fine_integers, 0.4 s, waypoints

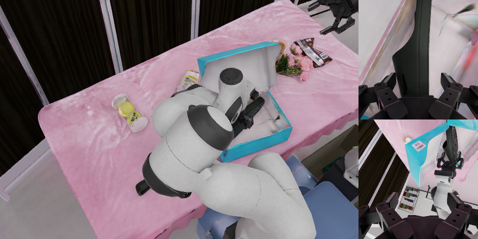R 405 -213 420, 30 79 -53, -94 16 -29, 85. L 373 76 85, 3 -24 -97, -95 -31 4, 78. Camera -154 637 1213, 48 -28 -84, -51 -86 0
40533,-21325,42016,-15308,15402,5033,8469,37252,7611,8536,23938,-17339,2483,7793

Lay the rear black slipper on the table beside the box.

40542,-21333,41991,-15309,15401,5033,8481,38419,8113,8259,24488,-17445,2633,1999
